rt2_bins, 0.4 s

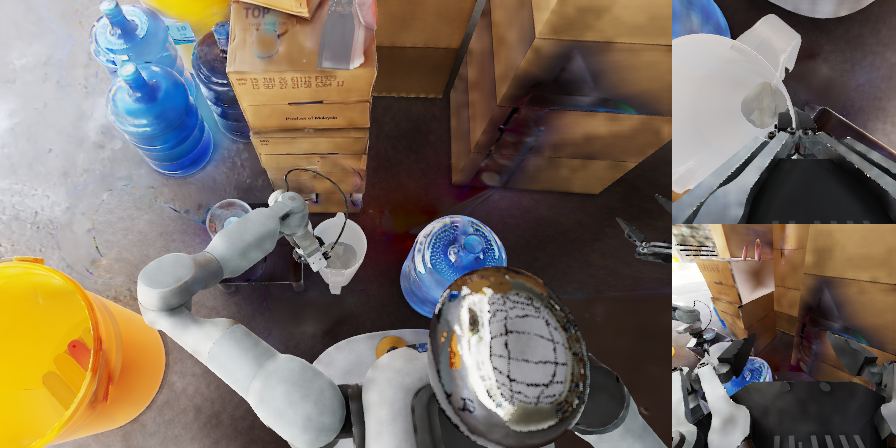R 299 -443 735, 89 38 -27, 40 -92 3, 92. L 383 186 246, -19 -19 -96, -44 89 -9, 5. Camera 33 169 1514, 35 -4 -94, -10 -99 0

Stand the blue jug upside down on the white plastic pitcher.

0 161 135 86 155 131 120 189 128 126 147 128 129 128 68
